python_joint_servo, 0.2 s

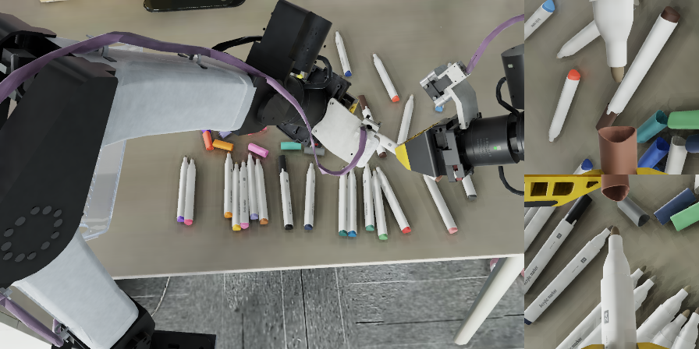R joints 32 89 43 2 -31 6, 278 -33 102, 25 76 -60, 71 -57 -42, 11. L joints -32 94 52 -4 15 96, 337 51 102, 43 -57 -70, -54 45 -71, 10. Camera -79 110 606, 52 8 -85, 8 -100 -4
right.servo_j([0.567, 1.555, 0.743, 0.044, -0.533, 0.103])
right.gripper.move(0.011)
left.servo_j([-0.557, 1.641, 0.909, -0.072, 0.260, 1.671])
left.gripper.move(0.010)

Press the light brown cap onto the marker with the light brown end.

right.gripper.move(0.000)
left.servo_j([-0.576, 1.637, 0.904, -0.068, 0.249, 1.657])
left.gripper.move(0.000)
